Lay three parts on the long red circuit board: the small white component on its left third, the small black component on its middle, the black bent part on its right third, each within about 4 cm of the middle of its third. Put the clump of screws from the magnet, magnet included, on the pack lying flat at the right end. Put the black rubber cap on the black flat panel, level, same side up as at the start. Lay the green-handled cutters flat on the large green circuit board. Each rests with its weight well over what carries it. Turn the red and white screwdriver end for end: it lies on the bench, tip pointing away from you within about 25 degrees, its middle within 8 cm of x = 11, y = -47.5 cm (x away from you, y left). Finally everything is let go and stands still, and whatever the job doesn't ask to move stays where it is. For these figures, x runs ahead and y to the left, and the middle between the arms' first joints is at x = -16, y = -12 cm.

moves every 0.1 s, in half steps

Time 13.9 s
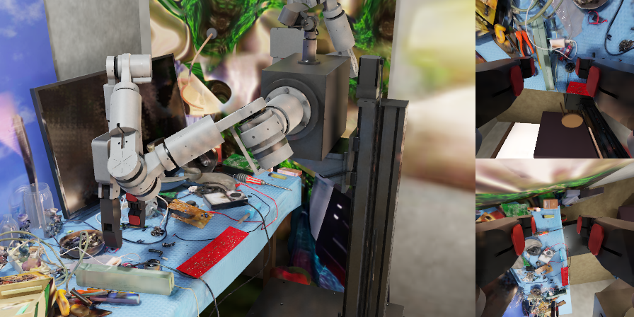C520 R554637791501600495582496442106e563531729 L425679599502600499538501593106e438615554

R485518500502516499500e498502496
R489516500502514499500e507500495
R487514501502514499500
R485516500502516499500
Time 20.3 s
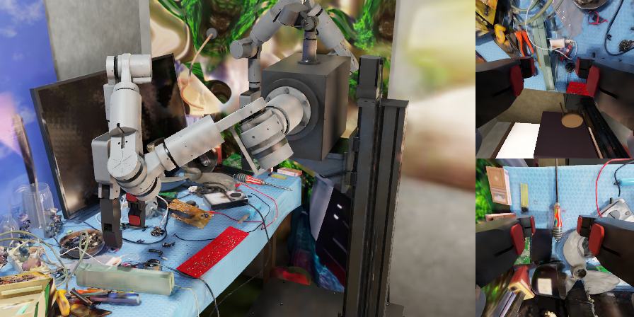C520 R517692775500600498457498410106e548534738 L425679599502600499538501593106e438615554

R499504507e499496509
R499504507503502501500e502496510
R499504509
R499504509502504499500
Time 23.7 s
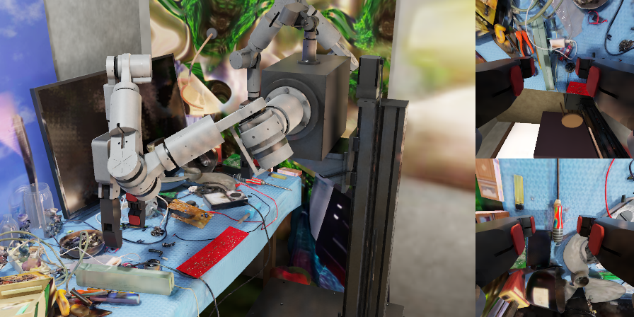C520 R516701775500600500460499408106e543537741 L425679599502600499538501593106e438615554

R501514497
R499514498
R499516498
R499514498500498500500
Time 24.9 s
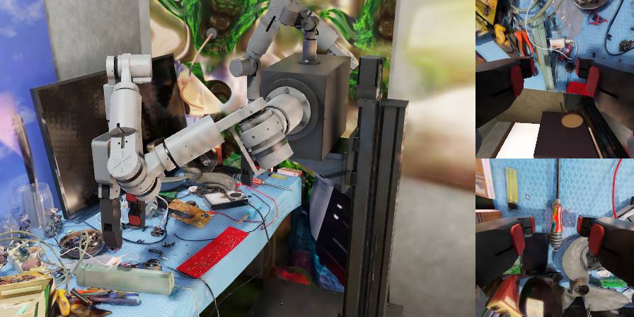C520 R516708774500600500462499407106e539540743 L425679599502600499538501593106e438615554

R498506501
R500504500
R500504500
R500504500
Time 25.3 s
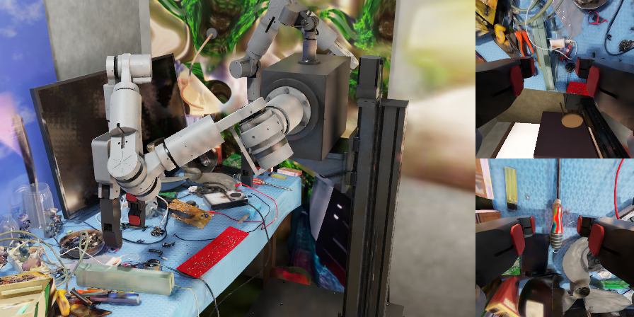C520 R517709774500600500462500407106e538541744 L425679599502600499538501593106e438615554

R500504500
R500504500
R500506500
R500506500
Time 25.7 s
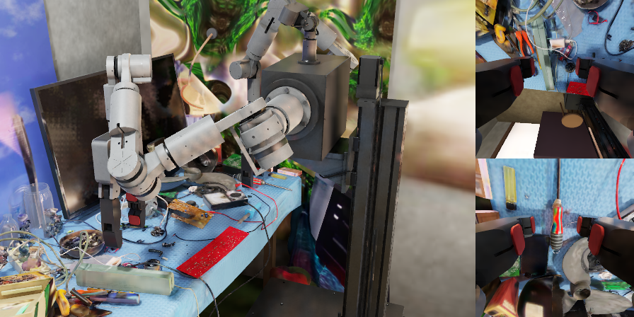C520 R517710774500600500462500407106e538541744 L425679599502600499538501593106e438615554

R500504500
R500504500
R500504500
hold
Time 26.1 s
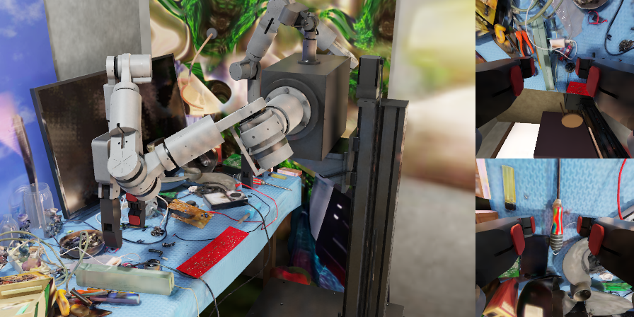C520 R517711774500600500462500407106e537542744 L425679599502600499538501593106e438615554

hold
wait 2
R500500500500500500460
R500500500500500500460
R500500500500500500460
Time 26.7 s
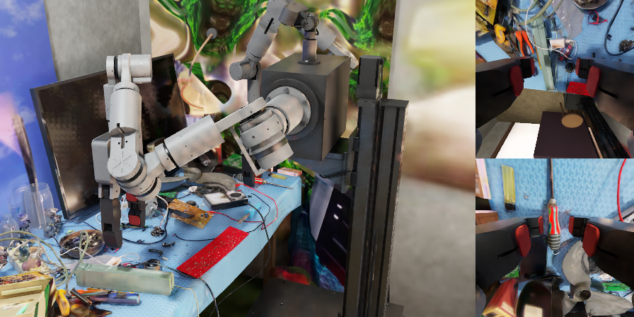C520 R517711774500600500463500407055e537542744 L425679599502600499538501593106e438615554

R500500500500500500460
R500500500500500500479
hold
hold
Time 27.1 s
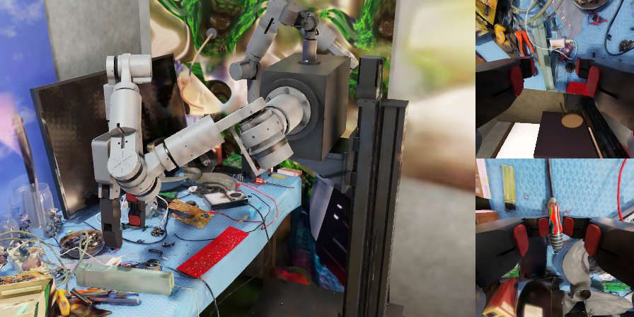C520 R517711774500600500463500407012e537542744 L425679599502600499538501593106e438615554

hold
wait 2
R500502500
hold
R500504500
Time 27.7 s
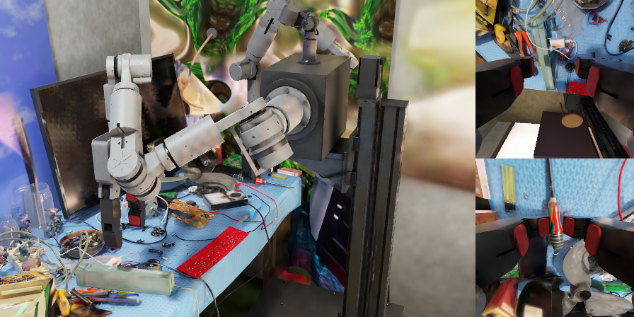C520 R517711774500600500463500407010e537542744 L425679599502600499538501593106e438615554

R500506500
hold
hold
R500496500
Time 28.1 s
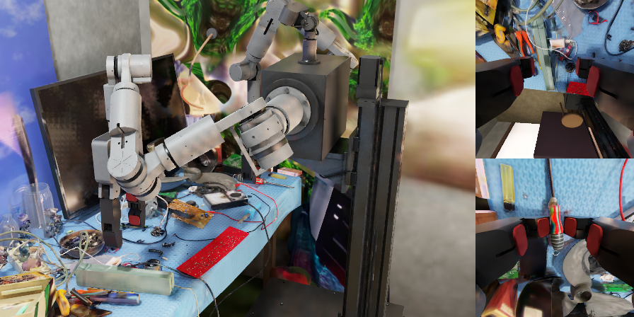C520 R517712774500600500462500407006e536542745 L425679599502600499538501593106e438615554

R500494500
R502490499
R500484500
R502480499
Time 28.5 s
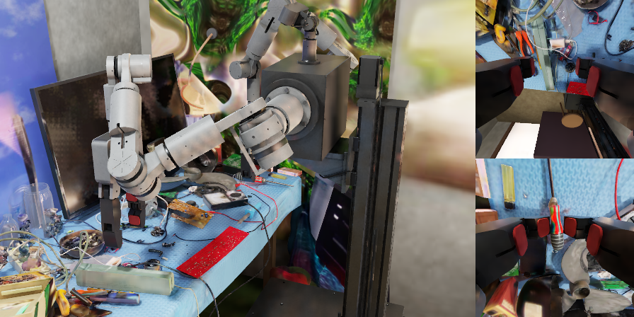C520 R516709774499600499462499407005e538541744 L425679599502600499538501593106e438615554

R504476498
R506472498
R507472495
R507472497
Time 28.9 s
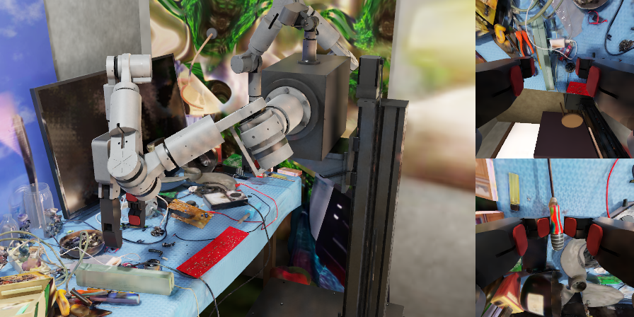C520 R517704773499600499463499407005e542538741 L425679599502600499538501593106e438615554

R506478498
R510482494
R518482491
R520480490
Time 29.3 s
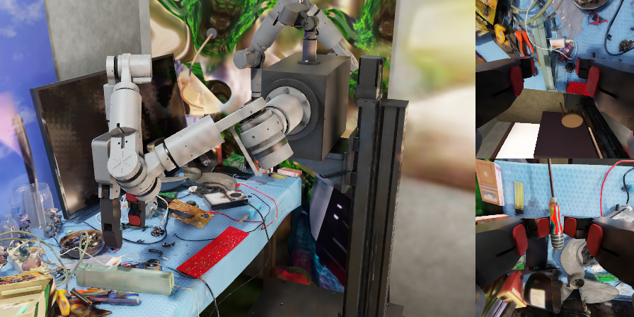C520 R519700772499600499462499407006e546536739 L425679599502600499538501593106e438615554

R518480491
R518482491
R520482492
R515486494
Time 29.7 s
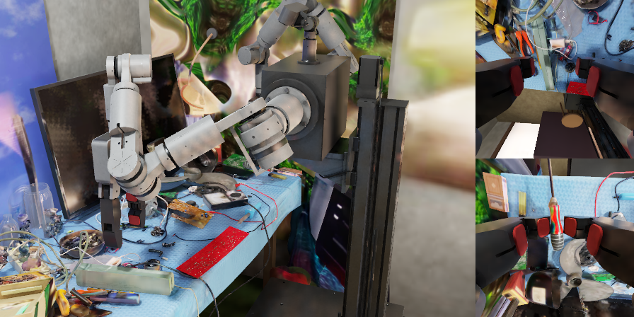C520 R524696770499600499462499407006e552533736 L425679599502600499538501593106e438615554

R511494495
R514496492
R514496492
R512496493
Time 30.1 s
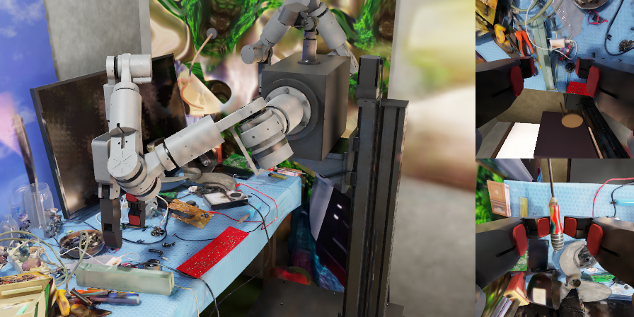C520 R527695769500600499462499407006e554532734 L425679599502600499538501593106e438615554

R512496493
R511496495
R509496496
R509498494
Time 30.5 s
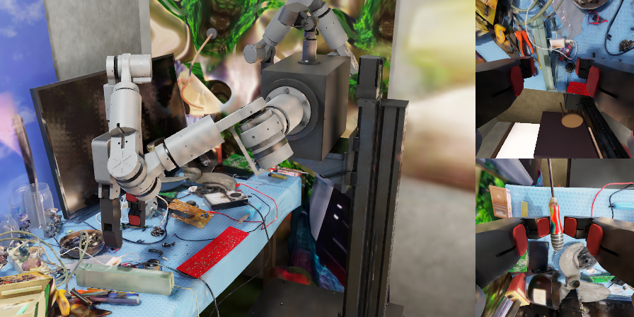C520 R529694767500600499462499407006e556531733 L425679599502600499538501593106e438615554

R507498495
R507498497e507494508
R506498498e507494508
R506498498
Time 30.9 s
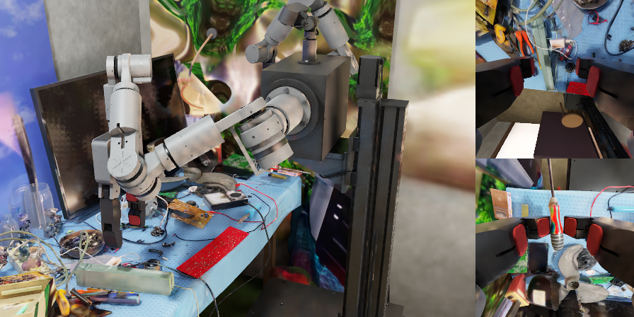C520 R531694767500600499463499407006e558530733 L425679599502600499538501593106e438615554

R506498498
R506498498
R504498498
R504498498
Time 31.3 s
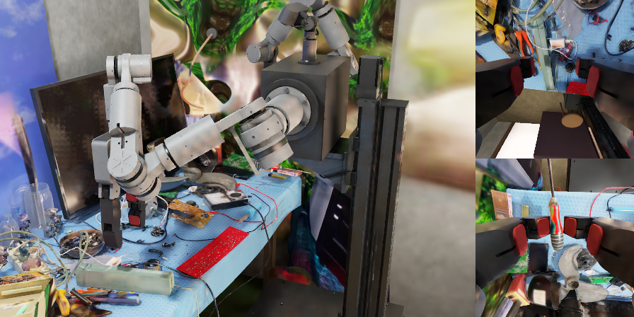C520 R531694766500600499463499407006e559530733 L425679599502600499538501593106e438615554

R505498496
R505500496
R504500498
R504498498
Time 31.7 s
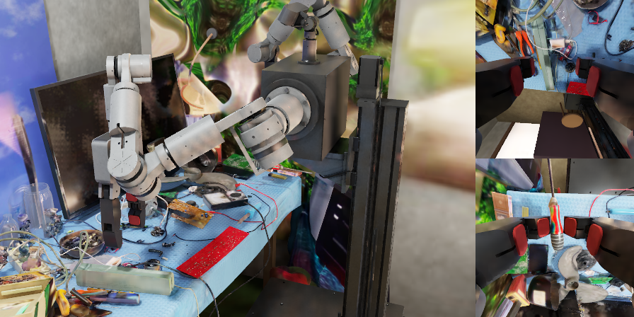C520 R532693766500600499463499407006e560530732 L425679599502600499538501593106e438615554

R504498498
R504498498
R506498498
R504500498
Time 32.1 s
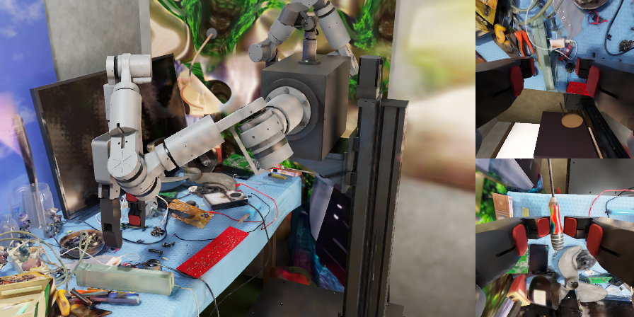C520 R533693765499600499462499407006e561529732 L425679599502600499538501593106e438615554

hold
hold
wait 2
R500500500500544500497
R500500500500590500497
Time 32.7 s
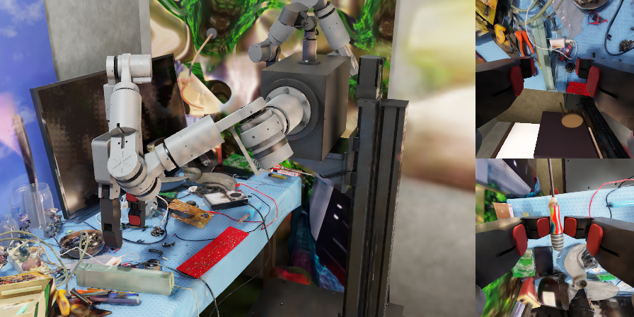C520 R533693765500600500443499418006e560531730 L425679599502600499538501593106e438615554

R500500500500606500497
R497500499500604500497e492514480
R499500498500604500497e497502499
R500500500500604500497
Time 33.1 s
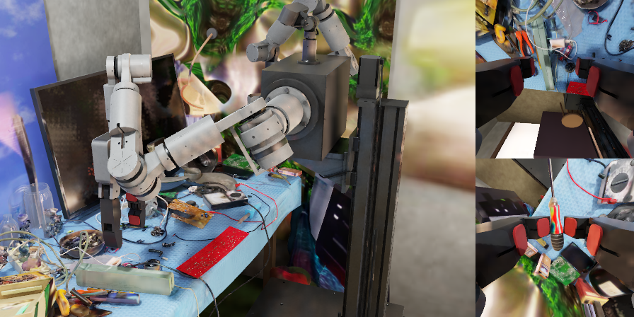C520 R534693765500600500404500474006e558534725 L425679599502600499538501593106e438615554

R500500500500602500497
R500500500500602500497e502496506
R500500500500604500497e503494507
R502500499500604500497
